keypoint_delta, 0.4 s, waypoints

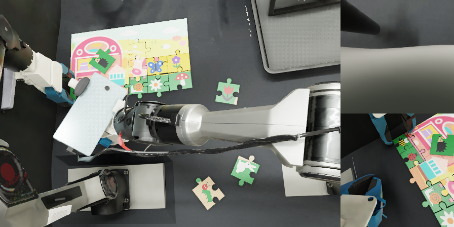R -277 673 116, -63 76 14, 42 18 89, 0. L -373 684 221, -9 100 -1, -5 0 100, 48. Camera 703, -16 96 21, 99 16 0

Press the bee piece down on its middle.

R500500500500500500500500500 L497481495493494511496503521
